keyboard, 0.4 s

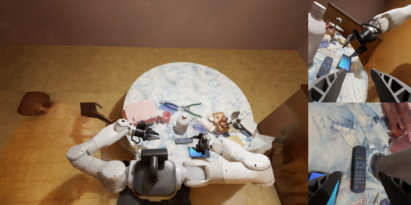R 284 1215 421, -55 76 34, -11 -47 88, 66. L 15 1108 431, 96 21 -18, -4 -54 -84, 40. Camera 1337, 0 84 54, 100 1 0

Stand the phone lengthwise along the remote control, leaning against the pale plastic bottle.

R> d10 f8 s5 k6 e2 l2 z17 L> r1
